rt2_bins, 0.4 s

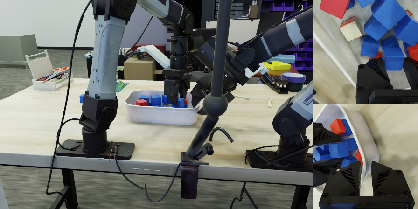R 193 -28 58, 62 32 -72, -40 -66 -64, 17. L 256 40 61, -1 0 -100, 89 -46 -1, 32. Camera -547 22 349, 93 10 -36, 11 -99 0

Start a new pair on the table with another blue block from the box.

0 128 128 128 128 128 128 212 128 128 150 127 126 128 206
